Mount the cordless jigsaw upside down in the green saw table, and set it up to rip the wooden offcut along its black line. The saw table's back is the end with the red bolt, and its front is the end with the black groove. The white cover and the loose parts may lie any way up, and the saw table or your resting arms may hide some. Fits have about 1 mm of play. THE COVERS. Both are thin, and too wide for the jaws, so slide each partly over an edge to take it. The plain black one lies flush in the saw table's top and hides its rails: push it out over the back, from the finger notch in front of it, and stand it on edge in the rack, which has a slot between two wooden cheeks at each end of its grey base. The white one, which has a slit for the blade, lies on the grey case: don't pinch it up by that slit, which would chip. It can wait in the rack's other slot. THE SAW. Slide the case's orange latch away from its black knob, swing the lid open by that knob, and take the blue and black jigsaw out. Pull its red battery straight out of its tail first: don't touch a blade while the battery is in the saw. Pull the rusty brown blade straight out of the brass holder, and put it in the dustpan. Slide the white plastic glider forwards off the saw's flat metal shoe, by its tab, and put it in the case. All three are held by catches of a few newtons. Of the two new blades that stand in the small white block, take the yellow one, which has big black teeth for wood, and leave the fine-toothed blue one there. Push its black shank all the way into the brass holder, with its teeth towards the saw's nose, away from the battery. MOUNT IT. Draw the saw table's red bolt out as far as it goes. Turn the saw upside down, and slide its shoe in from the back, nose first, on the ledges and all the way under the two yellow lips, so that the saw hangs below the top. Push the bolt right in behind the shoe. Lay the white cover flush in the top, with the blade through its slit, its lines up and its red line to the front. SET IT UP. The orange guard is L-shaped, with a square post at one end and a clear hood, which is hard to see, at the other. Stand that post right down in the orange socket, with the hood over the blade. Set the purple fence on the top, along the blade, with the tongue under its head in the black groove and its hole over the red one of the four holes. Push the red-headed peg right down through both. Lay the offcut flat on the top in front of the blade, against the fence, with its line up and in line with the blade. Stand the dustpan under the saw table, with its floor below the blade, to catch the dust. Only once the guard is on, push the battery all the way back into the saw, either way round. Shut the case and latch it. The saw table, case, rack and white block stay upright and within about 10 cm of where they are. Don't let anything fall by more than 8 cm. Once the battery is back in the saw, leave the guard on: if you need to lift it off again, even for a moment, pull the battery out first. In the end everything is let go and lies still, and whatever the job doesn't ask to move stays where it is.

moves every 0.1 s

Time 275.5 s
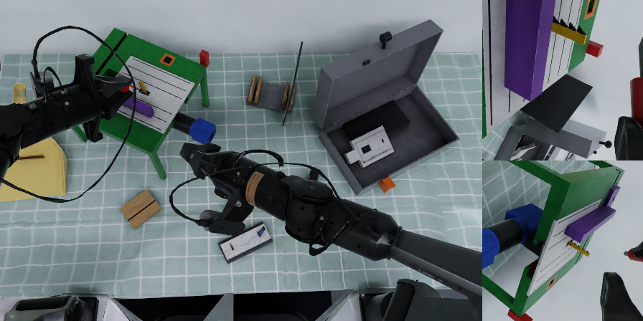C567 R482648314430547553441420492031 L454647346556549567509417554016

L468504523476472474490
L467504522476472474490
L466505521477472474490
L466505520477472473490
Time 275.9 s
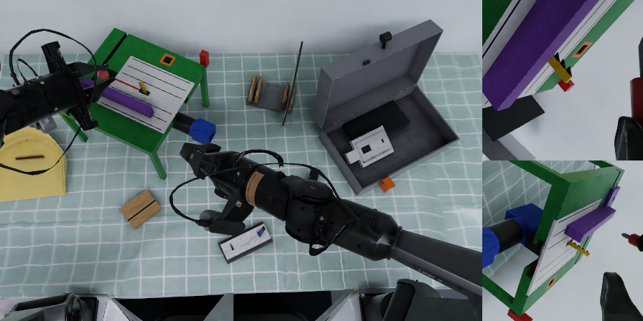C567 R482648314430547553441420492031 L443648353549552570461441570016

L465506518478471473490
L464506518478471473490
L463506517479471472490
L463506516480471472490
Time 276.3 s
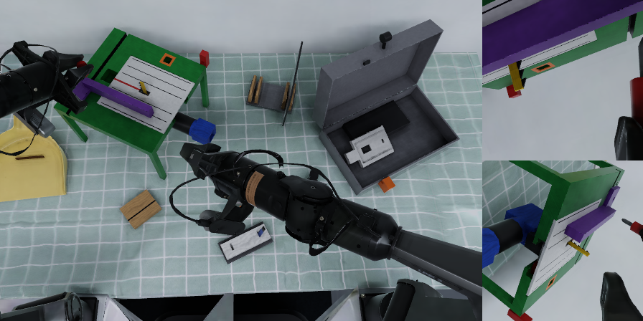C567 R482648314430547554441420492031 L433649358543554572429470564016

L466508513483474475490
L470509511486477479490
L476514507490485487490
L480518505494491492490
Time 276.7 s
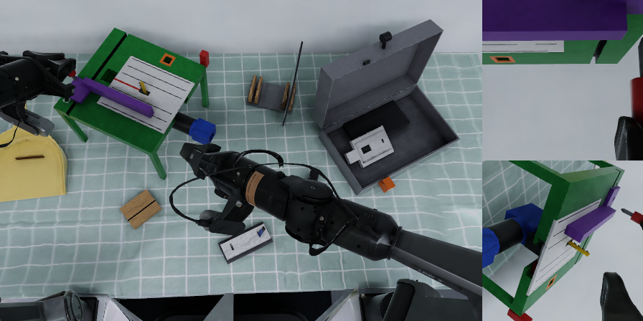C567 R482648314430547554441420492031 L424652361538556574411500546016

L486514504497495497490
L492509502499497499490
L496505502
L496503502
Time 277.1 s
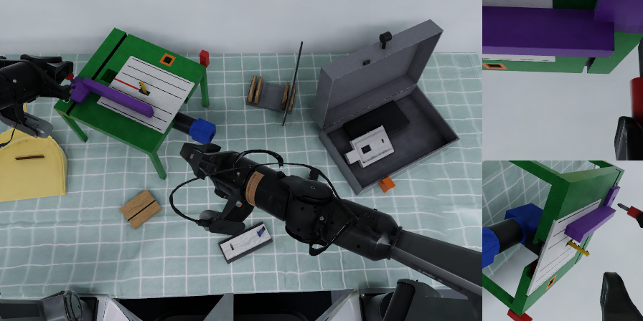C567 R482648314430547554441420492031 L422655362537556574410503543016

L496502502
L496503502
L497503501
L497502501
L498501501
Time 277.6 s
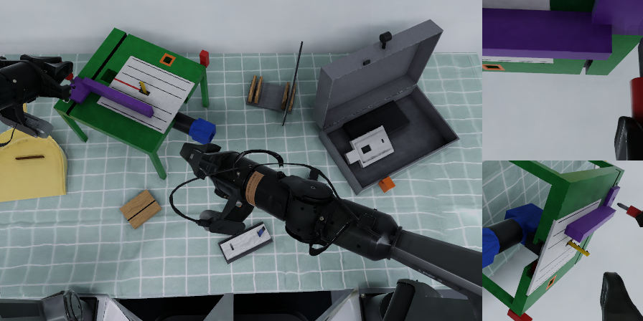C567 R482648314430547554441420492031 L421655362537556574410503543016

hold
hold
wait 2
L499501499
L497502498501499501490
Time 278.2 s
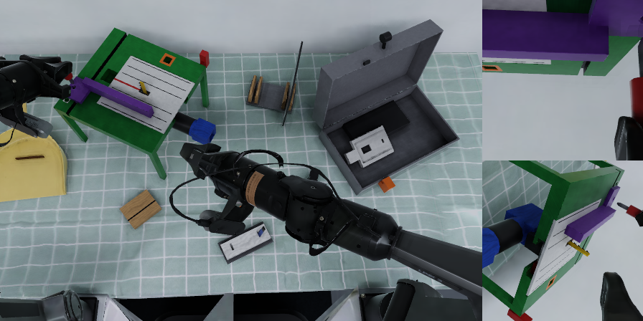C567 R482648314430547554441420492031 L421656362536557574409503542016

L497502498
L499501499
L500498499
L500497499
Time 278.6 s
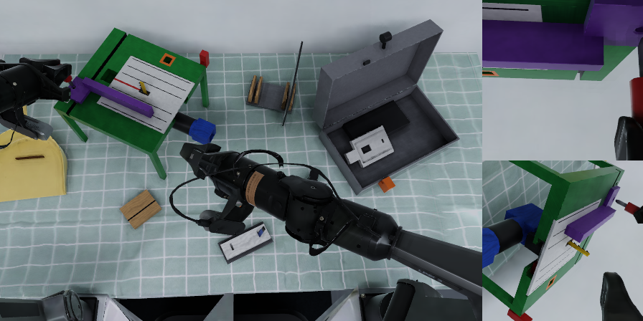C567 R482648314430547554441420492031 L420657362535557574409503541016

L501500499
L501504500
L501506500
L502508500
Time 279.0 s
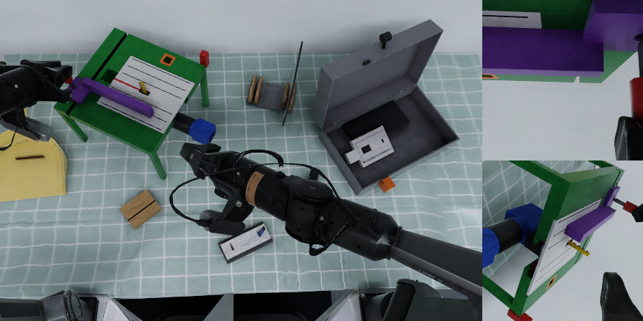C567 R482648314430547554441420492031 L420658361535556575409502541016

L502509500
L502511500
L501511500500501501490
L501512500
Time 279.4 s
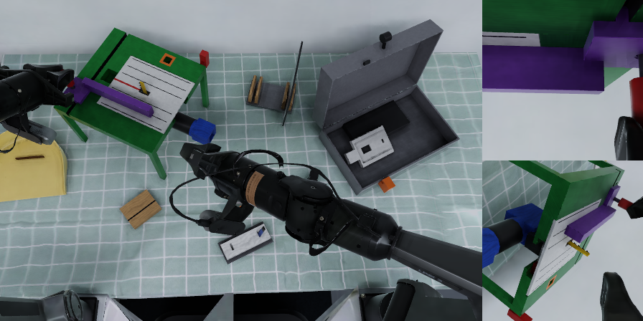C567 R482648314430547554441420492031 L420661361535556575409502541016

L501508500
L501506500
L501504500
L501503500
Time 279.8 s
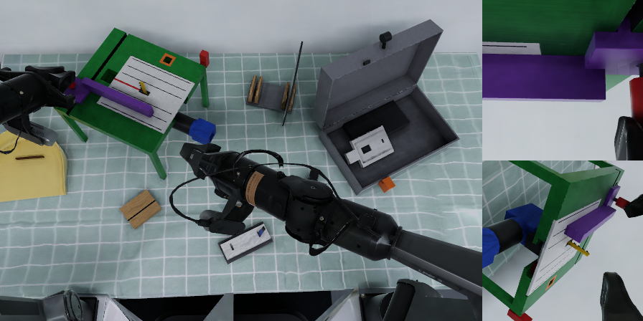C567 R482648314430547553441420492031 L420662361535556575409501541016

L501503500
L501503500
L500503500
L500502500
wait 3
L499506500499500500490
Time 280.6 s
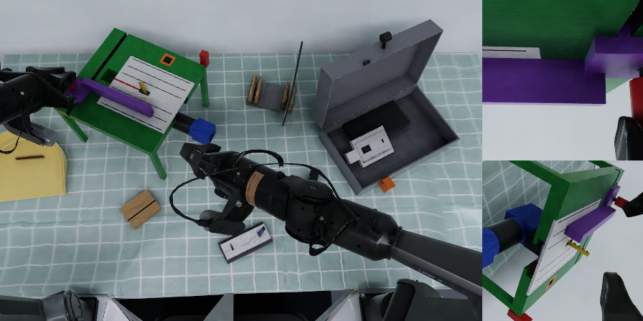C567 R482648314430547553441420492031 L420662361535556575409501541016

L498511500498500499490
L498510500
L499506500
L500502500500500499490
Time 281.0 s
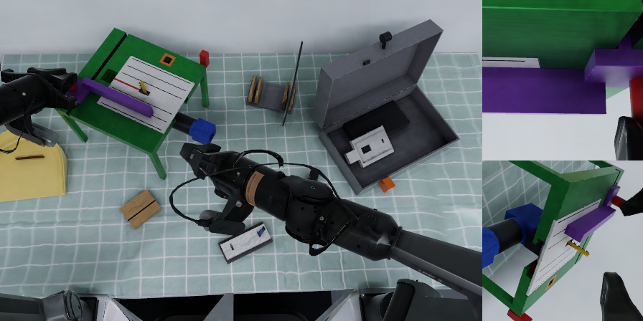C567 R482648314430547553441420492031 L420664361535556575409501542016

L500498500
hold
hold
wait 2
L499499500501500499514
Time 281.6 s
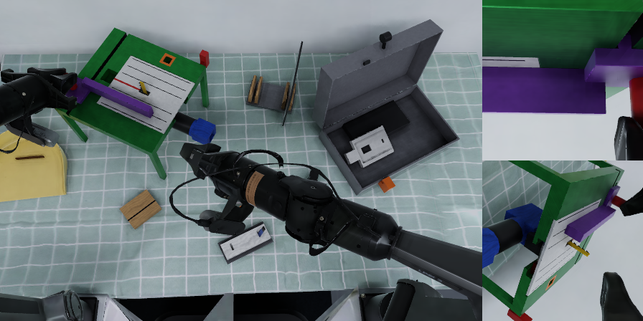C567 R482648314430547553441420492031 L420664361535556575409501542017

L498499500501500500513
L498500500501500500510
hold
L502499500
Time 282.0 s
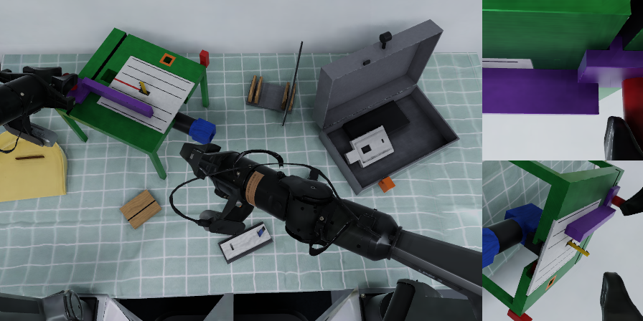C567 R482648314430547553441420492031 L419664362535556575409501541028

hold
hold
R510497511497506503500 L497493490
R521495521494513505500 L492486480
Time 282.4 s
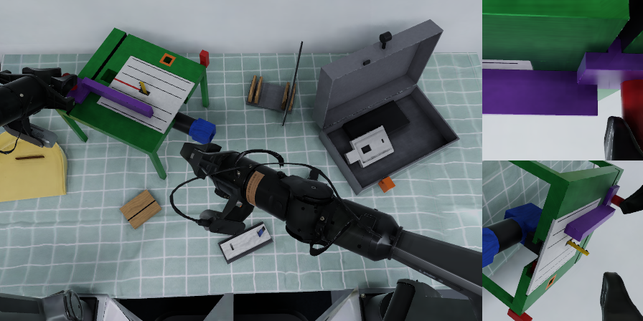C567 R483647315430546554441419494031 L418664361534556575409502541028

R540491535490523509500 L490465483500501500540
R555489546486532512500 L491446490500502500540
R567489548485537515500 L506448493502511510540
R572489546484539517500 L520458491503520519531
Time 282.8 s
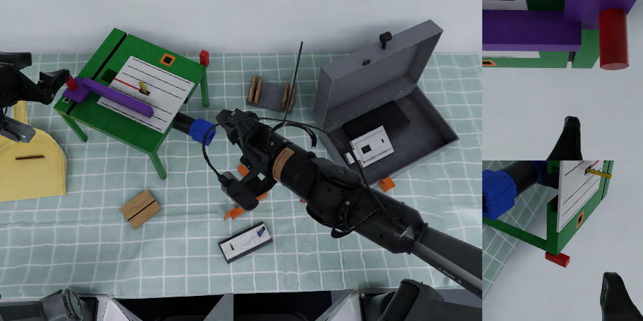C567 R496643326441546567452414517031 L416652358536556575410500543074

R564491536487534515500 L532482485505529527518
R555494527489528512500 L539499481506533530507
R534497515493518508500 L540508478507536531500
R518498508496510505500 L538510477508537531500
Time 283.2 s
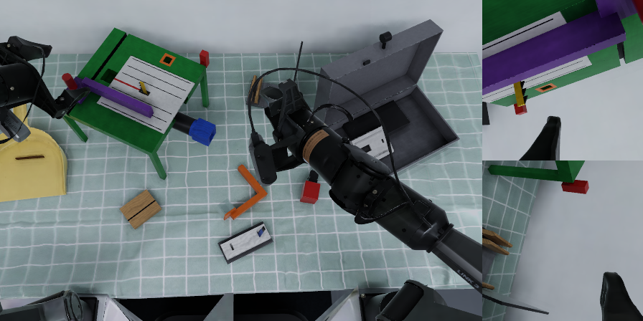C567 R514641336458547577475412540031 L428650353542564564436471572092

R508498504498505502500 L535512475509538530500
R506499504499503500500 L533512474510539529500
R506499504 L530511473511539528500
R505498504 L528511473511539528500
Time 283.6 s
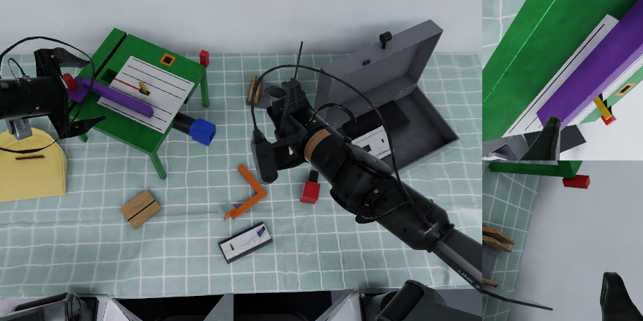C567 R515641337459548578476412541031 L438655346546572552482451585092

R504498503 L526510472511539527500
R502498502 L524511472511540526500
L521510471512541525500
L520510471512541524500
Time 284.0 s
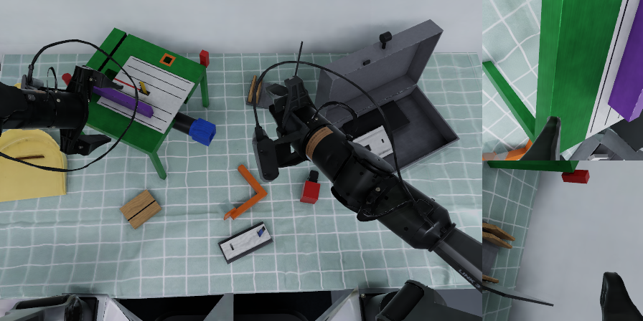C567 R516640337460548578477412542031 L446659337546580539533444576092

L518509471513541524500
L516509472513541523500
L513509472513542522500
L511508472512542521500
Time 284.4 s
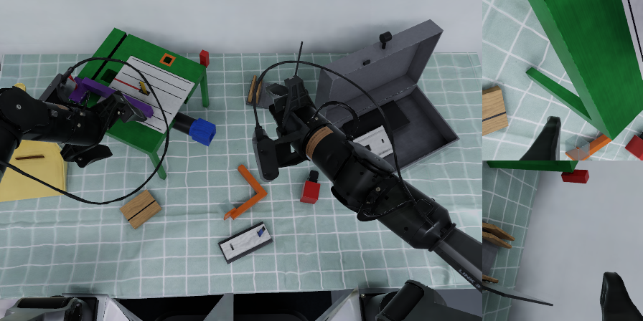C567 R516640337460548578477412542031 L452663328543586529573448544092

L510508472512543521500
L508507473512543520500
L506507473512543519500
L505507474512543519500
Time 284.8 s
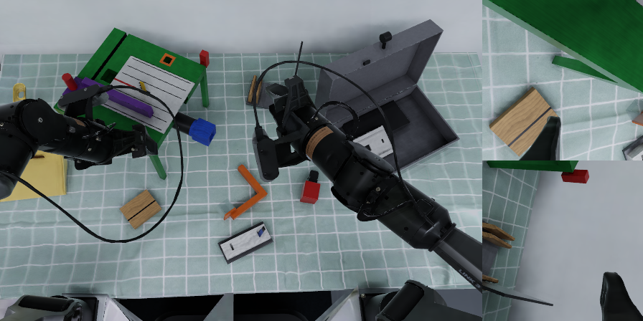C567 R516640337460548578477412542031 L455667320537591520593462498092

L503506475511544518500
L501505476511544518500
L500505476511544517500
L499505477511544517500
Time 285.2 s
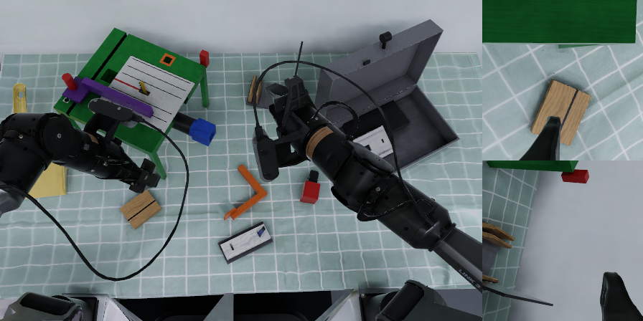C567 R516640337460548578477412542031 L456669313530594514587479456092

L498504478510544517500
L496503479510545516500
L495503481509545516500
L494504482508545516500
